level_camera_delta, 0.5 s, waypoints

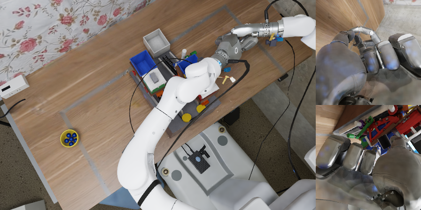R 270 933 442, -50 60 -63, 68 -19 -71, 41, tips -65 -136 237, -61 -186 238, -29 -143 139, -8 -143 134, 11 -149 126. L 242 907 437, -24 80 55, 71 -24 66, 1, tips -56 161 215, -58 171 217, -33 153 124, -12 156 120, 8 161 112. Camera 1205, 0 97 24, 100 0 0

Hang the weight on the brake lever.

R492513487499500500502t500499500 L500500500500500500499t500499500i500500500m500500500
